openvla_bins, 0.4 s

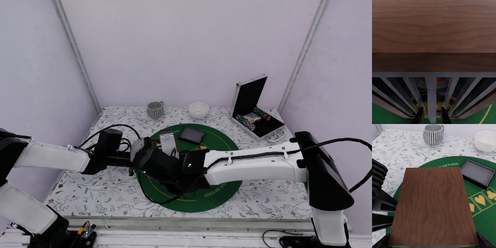R -62 117 614, -22 -16 96, 97 -17 19, 86. L -130 151 694, 86 20 47, 26 62 -74, 18. Camera 655, 0 -76 -65

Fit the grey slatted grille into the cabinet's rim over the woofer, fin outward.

128 128 128 129 128 128 255 125 127 127 128 128 128 48
